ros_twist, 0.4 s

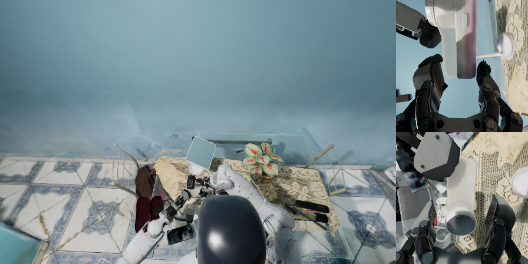R 467 71 232, 13 56 -82, 99 -11 9, 81. L 457 135 197, 75 -66 -2, 10 15 -98, 48. Camera -49 47 1281, 68 1 -74, -1 -100 -3

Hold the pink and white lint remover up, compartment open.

right_twist: {linear: {x: 0.003, y: 0.024, z: -0.033}, angular: {x: 0.00, y: 0.01, z: 0.00}}
right_gripper: {position: 0.080}
left_twist: {linear: {x: 0.000, y: 0.000, z: 0.000}, angular: {x: 0.00, y: 0.00, z: 0.00}}
left_gripper: {position: 0.006}
